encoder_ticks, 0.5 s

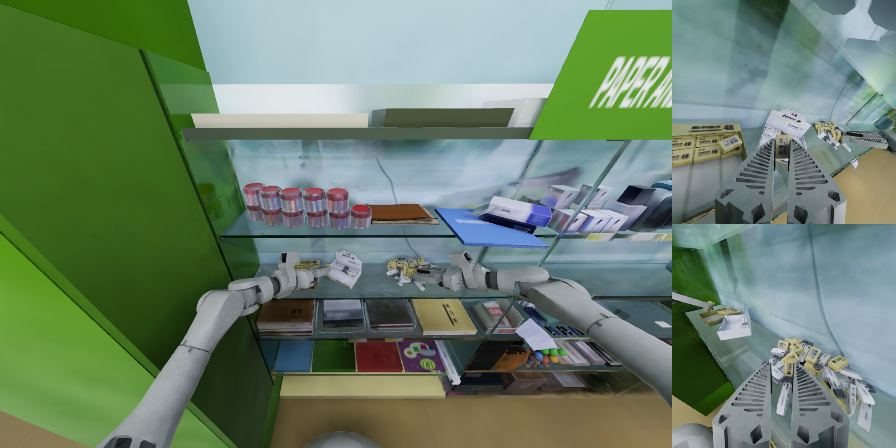R joints -45 -57 -10 -80 37 -13 46, 629 -317 69, 63 58 -51, 67 -74 -1, 37. L joints 51 20 3 -109 -37 47 -17, 631 66 96, 70 -61 -38, -47 -79 40, 24. Base. Camera 59 25 638, 87 0 -50, -1 -100 0
1532,1396,1931,1134,2467,1901,2569,37,2625,2281,2086,809,1624,2579,1850,24,0,0,2048

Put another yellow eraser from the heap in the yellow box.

1533,1405,1957,1134,2473,1845,2560,37,2656,2225,2110,666,1728,2702,2140,14,0,0,2048
